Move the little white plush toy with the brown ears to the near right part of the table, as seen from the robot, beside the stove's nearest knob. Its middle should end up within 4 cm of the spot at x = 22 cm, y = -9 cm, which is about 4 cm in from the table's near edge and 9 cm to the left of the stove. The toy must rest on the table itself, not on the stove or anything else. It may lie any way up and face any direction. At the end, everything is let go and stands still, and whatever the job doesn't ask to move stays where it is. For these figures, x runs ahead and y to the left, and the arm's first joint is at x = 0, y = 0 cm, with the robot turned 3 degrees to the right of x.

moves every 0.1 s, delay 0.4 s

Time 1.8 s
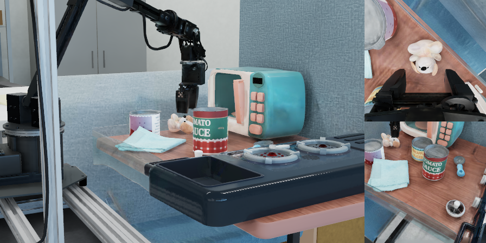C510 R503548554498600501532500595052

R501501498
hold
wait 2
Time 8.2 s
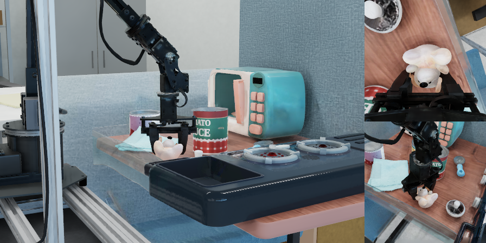C510 R493557491501600500400501497034

hold
hold
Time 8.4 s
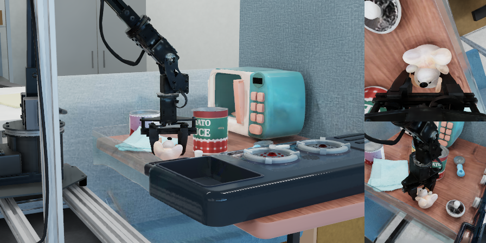C510 R493558491501600500400501497034

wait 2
R499502501
R498503501
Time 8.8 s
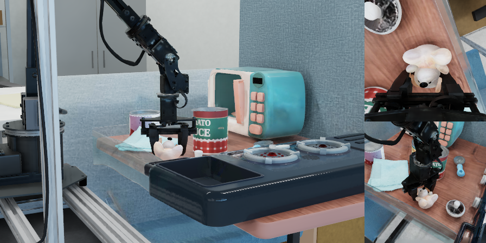C510 R493558490501600500400501497034

R497502500500500500519
R498501500500500500519
R500500501500500500515
hold
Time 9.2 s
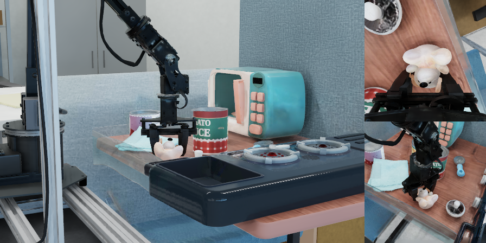C510 R493558490502600500400502497034

hold
hold
